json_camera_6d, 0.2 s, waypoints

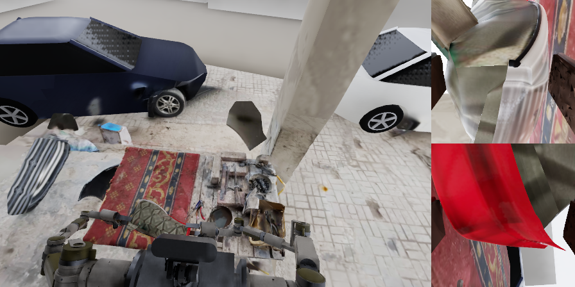R -166 519 1212, -100 -7 5, 2 -78 -63, 76. L -512 475 1215, 99 14 -9, -3 66 75, 67. Camera 1345, 3 -67 -74
{"right": {"position": [-0.166, 0.519, 1.212], "rotation": [-0.086, 0.624, -0.777, 0.022, -0.779, -0.627], "gripper": 0.076}, "left": {"position": [-0.512, 0.475, 1.215], "rotation": [-0.165, 0.734, -0.659, -0.031, 0.664, 0.747], "gripper": 0.067}}

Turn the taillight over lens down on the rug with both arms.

{"right": {"position": [-0.167, 0.521, 1.213], "rotation": [-0.087, 0.637, -0.766, 0.018, -0.768, -0.640], "gripper": 0.072}, "left": {"position": [-0.512, 0.476, 1.217], "rotation": [-0.167, 0.747, -0.644, -0.044, 0.647, 0.761], "gripper": 0.063}}
